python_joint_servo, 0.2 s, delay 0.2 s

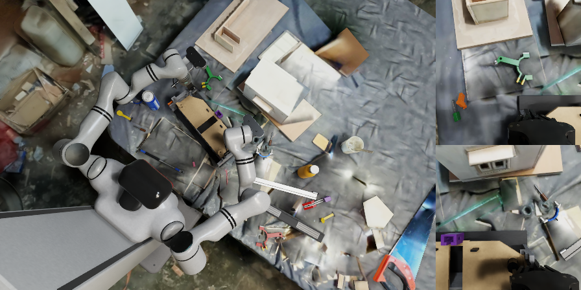R joints 69 91 -112 -69 -112 -104 240, 371 -138 99, 0 0 -100, -21 -98 0, 10. L joints -73 -91 105 41 121 91 -193, 472 185 91, 12 -3 -99, -21 -98 1, 6. Camera 179 -200 1321, 14 11 -98, 63 -78 0
right.servo_j([1.211, 1.586, -1.950, -1.211, -1.960, -1.820, 4.193])
right.gripper.move(0.010)
left.servo_j([-1.276, -1.588, 1.834, 0.712, 2.119, 1.591, -3.364])
left.gripper.move(0.006)

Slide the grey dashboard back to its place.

right.servo_j([1.209, 1.586, -1.950, -1.219, -1.963, -1.821, 4.196])
right.gripper.move(0.000)
left.servo_j([-1.260, -1.591, 1.835, 0.734, 2.122, 1.589, -3.374])
